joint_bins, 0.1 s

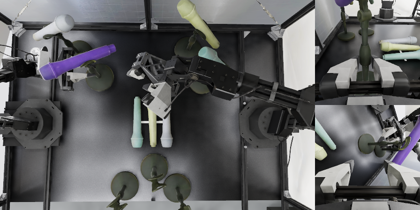R joints -21 7 -1 16 46 -88, 130 38 284, 1 69 -73, 46 64 62, 64. L joints 78 2 63 83 -76 -26, 194 216 151, 0 -99 -17, -100 0 1, 24. Camera 4 -14 927, 8 -1 -100, 0 -100 1

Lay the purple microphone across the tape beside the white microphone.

127 127 130 129 124 130 255 114 119 131 107 142 126 0
